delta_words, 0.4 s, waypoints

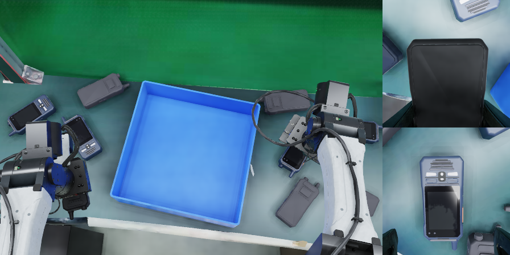R 270 853 242, 10 98 17, 83 1 -55, 82. L -266 841 152, -4 99 14, 97 1 25, 54. Camera 949, 0 95 32, 100 0 0

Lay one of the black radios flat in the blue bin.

R left 2 down 18 near 2 tipnear 1 cw 1 tipright 1 close 2 L right 80 up 50 away 80 tipaway 4 cw 12 close 16
